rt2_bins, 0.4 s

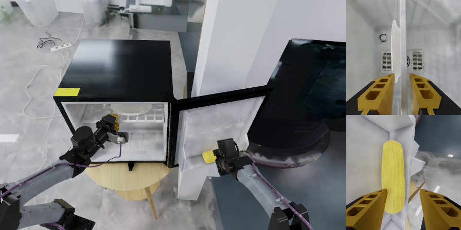R 430 -157 137, 55 11 -83, -68 -51 -52, 59. L 380 323 301, 99 -17 -1, -1 -1 -100, 25. Camera -114 -39 991, 65 15 -75, 29 -96 6

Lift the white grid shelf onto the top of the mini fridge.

0 137 130 118 128 128 127 94 128 126 128 129 128 128 187
